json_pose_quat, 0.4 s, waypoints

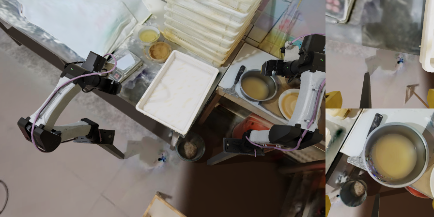R 274 -447 314, 48 -1 -88, -1 -100 1, 94. L 203 298 207, 32 -23 -92, -31 -94 12, 76. Camera -223 24 1003, 38 2 -92, 7 -100 1
{"right": {"position": [0.274, -0.447, 0.314], "rotation": [0.003, 0.969, -0.003, 0.247], "gripper": 0.094}, "left": {"position": [0.203, 0.298, 0.207], "rotation": [0.090, 0.969, -0.146, 0.178], "gripper": 0.076}}

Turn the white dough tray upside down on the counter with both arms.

{"left": {"position": [0.184, 0.252, 0.175], "rotation": [0.120, 0.964, -0.171, 0.167]}}
